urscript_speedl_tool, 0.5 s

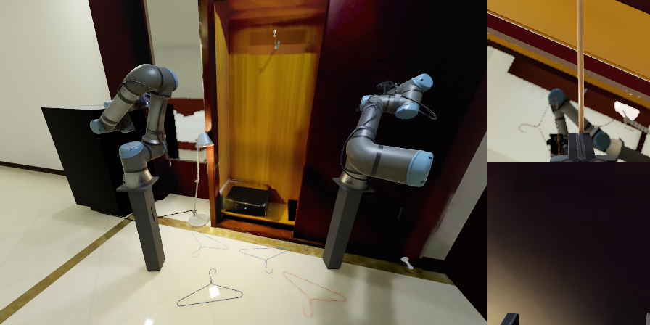R 724 77 1114, -20 46 87, 98 7 19, 87. L -599 43 1323, 62 -12 78, 38 91 -16, 3. Camera 1168, 1 35 93, 100 -2 0

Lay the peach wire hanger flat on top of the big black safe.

speedl(in_tool([0.000, 0.000, 0.000, 0.00, 0.00, 0.00]), a=5) # right
rq_move(1) # right
speedl(in_tool([0.399, 0.194, 0.117, -0.68, 0.34, 0.24]), a=5) # left
rq_move(254) # left
